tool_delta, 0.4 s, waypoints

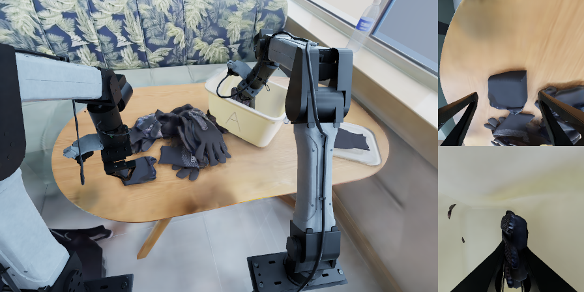R 124 456 666, -24 90 36, 57 -17 80, 21. L -220 489 366, 0 100 -2, -40 1 92, 98. Camera 544, 6 74 67, 100 -8 0

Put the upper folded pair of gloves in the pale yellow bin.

R504487509504501498479 L500500500500500500501
